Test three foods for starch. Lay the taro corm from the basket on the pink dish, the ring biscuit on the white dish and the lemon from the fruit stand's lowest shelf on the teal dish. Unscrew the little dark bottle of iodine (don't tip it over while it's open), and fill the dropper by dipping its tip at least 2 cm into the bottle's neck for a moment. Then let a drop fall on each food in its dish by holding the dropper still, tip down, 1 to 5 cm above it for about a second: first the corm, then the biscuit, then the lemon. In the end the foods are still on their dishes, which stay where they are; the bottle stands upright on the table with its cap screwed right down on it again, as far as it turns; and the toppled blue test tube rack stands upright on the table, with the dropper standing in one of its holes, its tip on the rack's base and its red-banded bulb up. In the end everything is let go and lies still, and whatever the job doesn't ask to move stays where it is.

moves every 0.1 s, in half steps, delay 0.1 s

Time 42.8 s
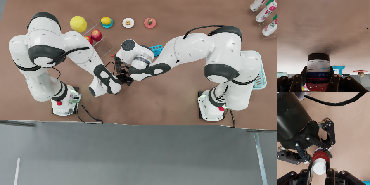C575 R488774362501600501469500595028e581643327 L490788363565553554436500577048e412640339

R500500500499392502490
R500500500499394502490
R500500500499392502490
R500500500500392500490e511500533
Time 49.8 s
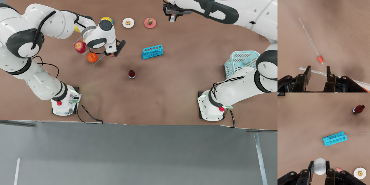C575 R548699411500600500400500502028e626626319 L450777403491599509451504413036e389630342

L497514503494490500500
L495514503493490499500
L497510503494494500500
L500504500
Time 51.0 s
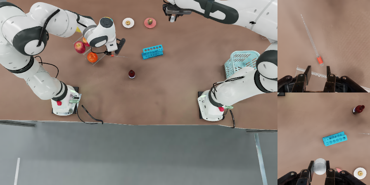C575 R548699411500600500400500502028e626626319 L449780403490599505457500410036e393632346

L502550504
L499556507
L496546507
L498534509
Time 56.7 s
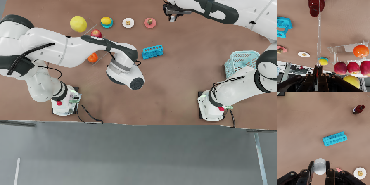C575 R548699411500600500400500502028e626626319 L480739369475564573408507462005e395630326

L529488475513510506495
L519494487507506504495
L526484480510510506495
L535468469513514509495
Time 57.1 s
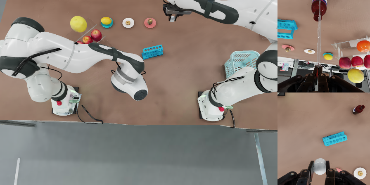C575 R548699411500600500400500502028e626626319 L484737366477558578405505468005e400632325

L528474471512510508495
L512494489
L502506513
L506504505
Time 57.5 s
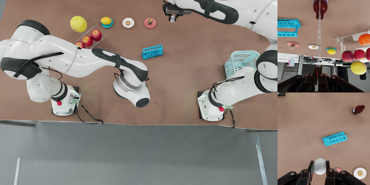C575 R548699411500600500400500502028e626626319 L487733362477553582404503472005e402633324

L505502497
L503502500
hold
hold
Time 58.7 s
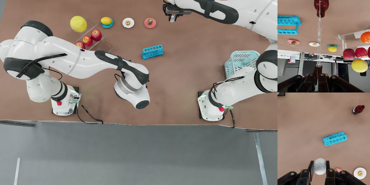C575 R548699411500600500400500502028e626626319 L487734362478543587404504473005e407636324

L503500500538500512495
L504498501536498510495
L504498501537498509495
L504498501537500509495
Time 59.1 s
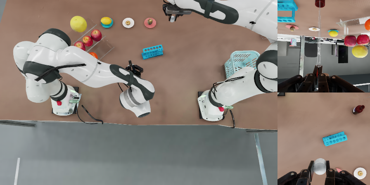C575 R548699411500600500400500502028e626626319 L488734362475516596403504474005e420644322

L503500500536500510495
L503500500536498510495
L503498500522498506495
L504498498507500501495
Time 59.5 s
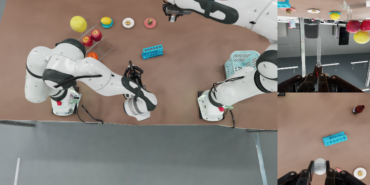C575 R548699411500600500400500502028e626626319 L488735362475491597403503476005e429653320

L500498500
L499508502
L496530502
L497534500
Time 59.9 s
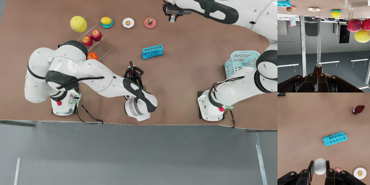C575 R548699411500600500400500502028e626626319 L488737362476492597403504476005e431655319

L500526500
L500512500
L500510500
L500512500
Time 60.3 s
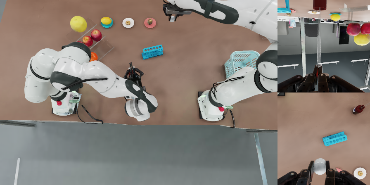C575 R548699411500600500400500502028e626626319 L488741362476492597403504476005e433658319

L500516500
L500512500
L501510498
L501512498
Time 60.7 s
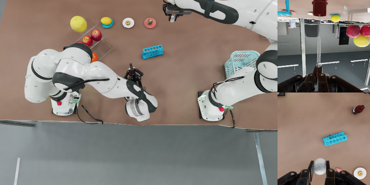C575 R548699411500600500400500502028e626626319 L488744362476492597403504476005e434659319

L500510500
L500506500
hold
hold
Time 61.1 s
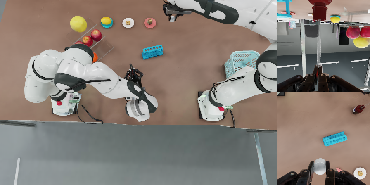C575 R548699411500600500400500502028e626626319 L488745362476492597403504476005e434659319

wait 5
L497478500
L499456502
L497424500
L498410499
L502424515499502502495
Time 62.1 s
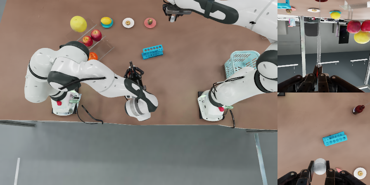C575 R548699411500600500400500502028e626626319 L488732362475492597403504475005e430654320

L508446533499506502495
L515486558500512500495
L516506567500514500495
L519514570500514500495
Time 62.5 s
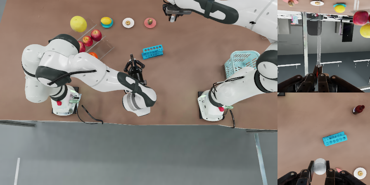C575 R548699411500600500400500502028e626626319 L491726372481493598402503481005e424647323

L520510568500514500495
L522508567500514500495
L520508565500514500495
L520510565500514500495
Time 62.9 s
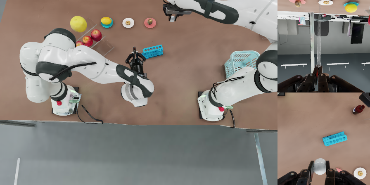C575 R548699411500600500400500502028e626626319 L495728386490493599401503490005e422646327

L520510565500514500495
L520510565500514500495
L522510567500514500495
L522508567500514500495
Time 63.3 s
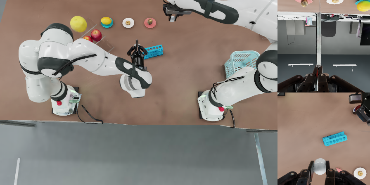C575 R548699411500600500400500502028e626626319 L499731400499493600400503499005e421645332

L520508565500514500495
L520510565500516500495
L520510565500516500495
L520510565500514500495
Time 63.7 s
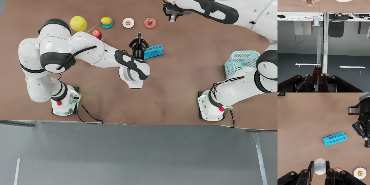C575 R548699411500600500400500502028e626626319 L503733414509493599400503509005e420646337

L521510564498514499495
L524512564500514497495
L522514567500514500495
L523514568500514500495
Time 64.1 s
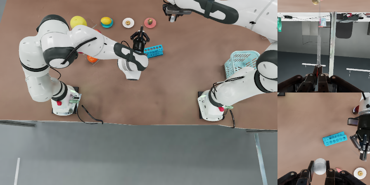C575 R548699411500600500400500502028e626626319 L507735427518493598402503518005e420647343

L523512565500514500495
L523510565500514500495
L524512564500514500495
L524512566500514500495
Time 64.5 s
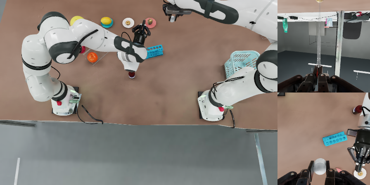C575 R548699411500600500400500502028e626626319 L512737441527493596404503527005e421650349

L524512566500514500495
L523514565498514499495
L524514564498514499495
L523512565500514500495
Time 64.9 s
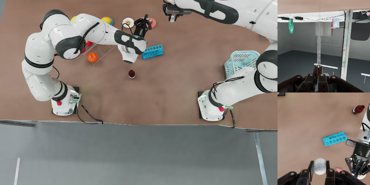C575 R548699411500600500400500502028e626626319 L516739455535493593407504536005e422654355

L524512566500514500495
L523512565500514500495
L522512557500512500495
L515508537500508500495
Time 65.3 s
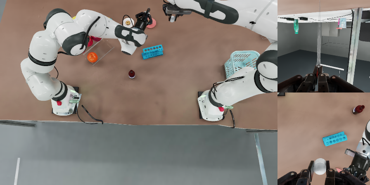C575 R548699411500600500400500502028e626626319 L519741468543493590410503544005e423659361

L515508529498508499495
L513506525498508499495
L511506530500506500496
L507506525500504500495e513516501
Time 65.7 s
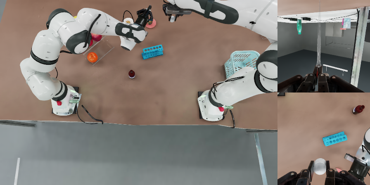C575 R548699411500600500400500502028e626626319 L521742474547493588412504547005e424663364

L509504514e515512492
L509502508500504500495
L506504511
L502506515500504500495
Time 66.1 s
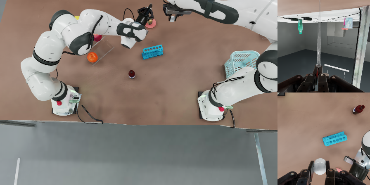C575 R548699411500600500400500502028e626626319 L523743477548492587413503549005e425665364

L505504515
L505504512497504500495e511510494
L505502507e512506489
L504500501
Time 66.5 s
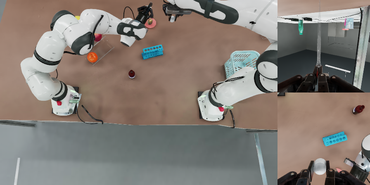C575 R548699411500600500400500502028e626626319 L523743480550494586414504551005e426667365

hold
L497504503
L500502500
hold
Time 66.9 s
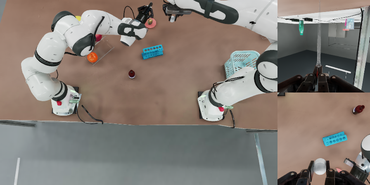C575 R548699411500600500400500502028e626626319 L524743480550494586414504551005e427667364

hold
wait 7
L484502500500496500495
L472504499500492500496
L450508499502484501495
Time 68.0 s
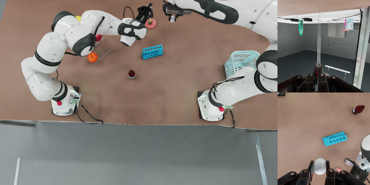C575 R548699411500600500400500502028e626626319 L521744480548494587413504548005e427666364

L439506497502480501495
L433508498500480500495
L433508498500480500495
L432506499502478501495e502488483
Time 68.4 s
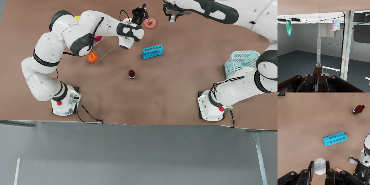C575 R548699411500600500400500502028e626626319 L508746480535493593407504535005e426664362

L435508496502478501495e503490484
L437508493500480500496
L433506498500480500496
L433506500500480500495
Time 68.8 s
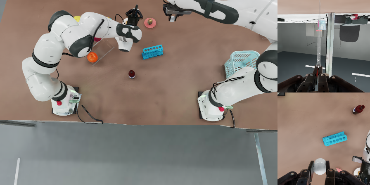C575 R548699411500600500400500502028e626626319 L494748480520493598402504520005e426662360

L443506498500482500495
L463504497500488500495
L471502496500490500496
L472502499499490502495
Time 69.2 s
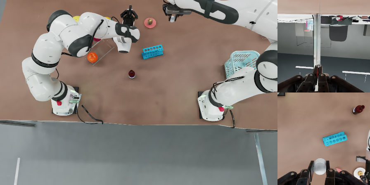C575 R548699411500600500400500502028e626626319 L485750480510493599401504510005e425661360

L472502499500492503496
L479500497500494500496
L484500497
L489500498500496500495
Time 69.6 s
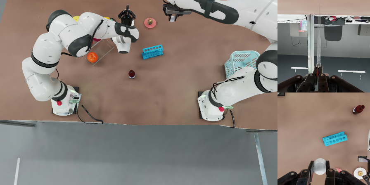C575 R548699411500600500400500502028e626626319 L480750480505493600400504505005e425661360

L487500499500496500495
L484500500500494500495
L486502498
L489500498500496500495
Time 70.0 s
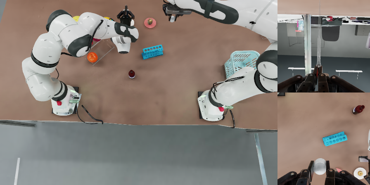C575 R548699411500600500400500502028e626626319 L477751480502493600400504502005e425661360

L494500498
hold
hold
hold
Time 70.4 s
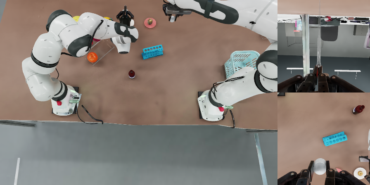C575 R548699411500600500400500502028e626626319 L476751480501493600400504501005e425660360

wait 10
L483496501500492500496
L467492501500484500496
L449484501502472501495
L438482499502466501496
L432480499500464500496
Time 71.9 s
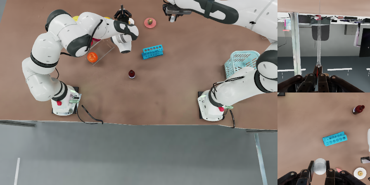C575 R548699411500600500400500502028e626626319 L466748480483492598402504483005e424660360

L435482499500466500496
L433480500500464500496
L433482500500464500496
L436484500500464500496
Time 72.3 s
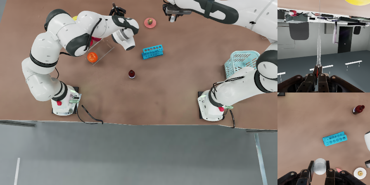C575 R548699411500600500400500502028e626626319 L452744480458493591409504459005e424659360

L441486501500468500496
L463492500500478500496
L470494501500484500496
L472492499502484501496
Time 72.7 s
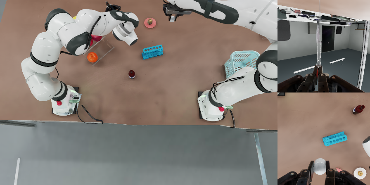C575 R548699411500600500400500502028e626626319 L442741480443493582418503443005e423660362

L470492501502484501496
L479496503502486501496
L486498501500490500496
L487498502501492498496
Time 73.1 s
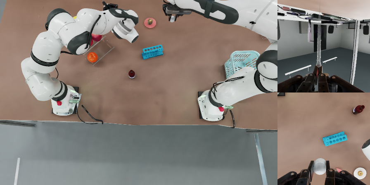C575 R548699411500600500400500502028e626626319 L437740480435493576424503435004e423661363

L486496501501494498496
L484494500502492501496
L486496501502492501496
L489496501500492500496
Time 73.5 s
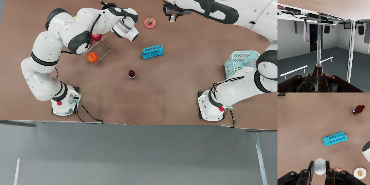C575 R548699411500600500400500502028e626626319 L434739479431493572427504432004e423662363

L493500502
hold
hold
hold
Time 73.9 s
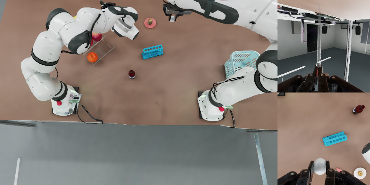C575 R548699411500600500400500502028e626626319 L434739480430493571429503430004e423662363

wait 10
L512500492498504499496
L526500483496506499496
L543498469493510496496
L550496461490512496496
L552498458488512495496
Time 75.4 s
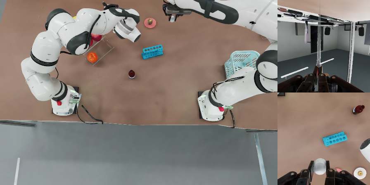C575 R548699411500600500400500502028e626626319 L442739474435497576424502435004e423660361

L550500458490512496496
L551502460490512496496
L551502457490512496496
L552500458488512495496
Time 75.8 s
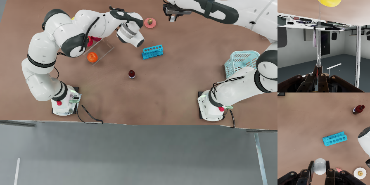C575 R548699411500600500400500502028e626626319 L454739466442504581418500442004e422655356

L551500460487512497496
L551500460487512497496
L550500458490512496496
L551500457490512496496
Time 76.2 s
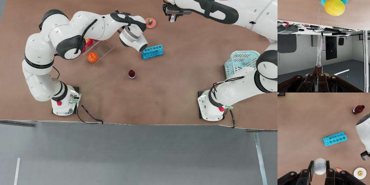C575 R548699411500600500400500502028e626626319 L465739458450512586413498450004e421652352

L550502458488512495496
L551502460488512495496
L551500460488512495496
L551502460490512496496
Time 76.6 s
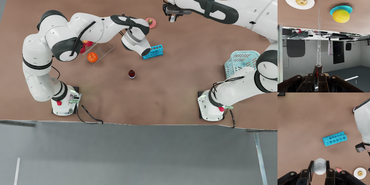C575 R548699411500600500400500502028e626626319 L477739450459520589409498458004e420649349

L552500458489512498496
L551500460489512498496
L554500459488512495496
L552500458488512495496
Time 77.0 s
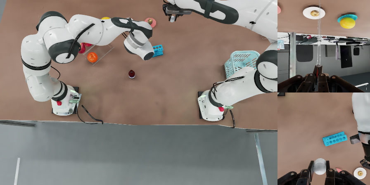C575 R548699411500600500400500502028e626626319 L488739441468527591406498467004e420648346

L552502458488512495496
L552500458489512498496
L553500461489512498496
L554500459490510496496
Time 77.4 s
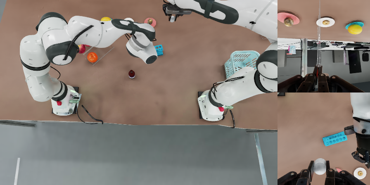C575 R548699411500600500400500502028e626626319 L500739433477535591403498476004e420647344

L554502459488512495496
L552502458490512496496
L553502461489512498496
L554500459489512498496
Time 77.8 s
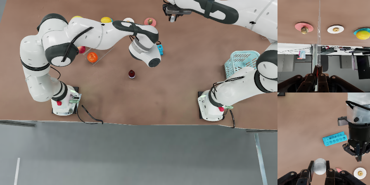C575 R548699411500600500400500502028e626626319 L511739424486542590401499485004e420647343

L557502459488512495496
L531504477494506498496
L527504478493506499496
L531504477493508499496
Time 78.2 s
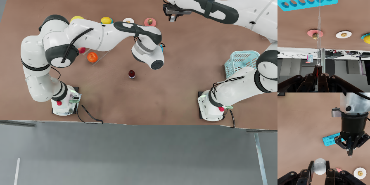C575 R548699411500600500400500502028e626626319 L519739419492547588400501491004e421648342

L538500472491508498496
L517502486
L515504489496504499496
L516502488496504499496
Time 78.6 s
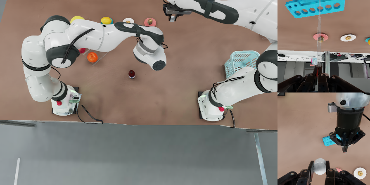C575 R548699411500600500400500502028e626626319 L524739415496550586400502494004e422648342

L519500485496506499496
L513500488
L512504489
L512502489497502500496
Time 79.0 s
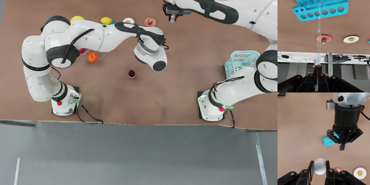C575 R548699411500600500400500502028e626626319 L527739413499552586400503497004e422648342

L513500488496504499496
L511500491
L505502494
L501502496
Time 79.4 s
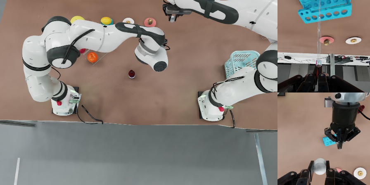C575 R548699411500600500400500502028e626626319 L530739411501553585400503499004e422649342

hold
hold
hold
hold
